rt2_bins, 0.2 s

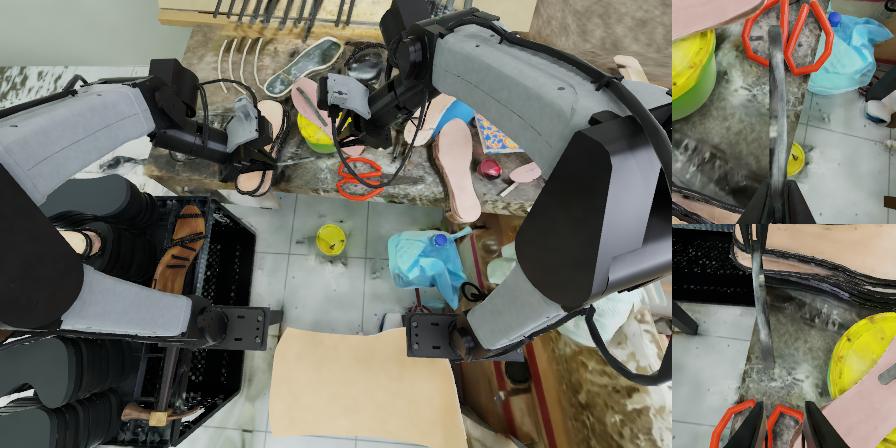R 343 -2 144, -4 67 -74, 100 9 2, 19. L 311 136 106, 8 -70 -71, -98 -19 7, 8. Camera 51 -19 586, 28 4 -96, 3 -100 -4

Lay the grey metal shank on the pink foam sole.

0 128 128 128 127 127 130 206 128 126 128 127 128 124 245
